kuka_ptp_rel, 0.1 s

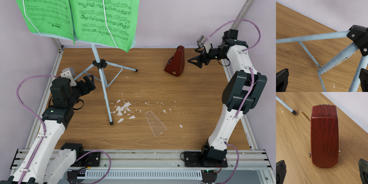R joints -12 123 111 -53 -51 -58, 508 -283 184, 43 70 -57, 85 -53 -2, 89. L joints -3 49 36 -11 4 -28, 317 276 219, 91 -12 -41, 9 -89 45, 89. Camera -110 18 847, 50 0 -86, 1 -100 0

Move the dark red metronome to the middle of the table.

R: PTP_REL {A1 1.00, A2 0.69, A3 -0.08, A4 1.93, A5 0.51, A6 1.48}
